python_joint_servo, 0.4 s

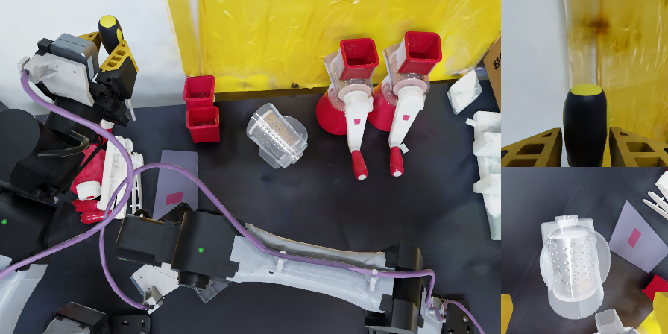R joints 76 119 122 -83 7 -51, 125 103 199, 16 14 -98, 80 57 21, 93. L joints -20 62 69 -4 1 2, 349 178 462, 93 -36 4, -36 -93 -3, 27. Camera 9 15 969, 32 -1 -95, -4 -100 0
right.servo_j([1.321, 2.075, 2.125, -1.442, 0.119, -0.882])
right.gripper.move(0.093)
left.servo_j([-0.356, 1.089, 1.206, -0.072, 0.009, 0.031])
left.gripper.move(0.027)

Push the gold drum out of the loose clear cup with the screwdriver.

right.servo_j([1.321, 2.148, 2.185, -1.506, 0.097, -0.907])
left.servo_j([-0.331, 1.026, 1.168, 0.038, -0.004, 0.002])
left.gripper.move(0.000)
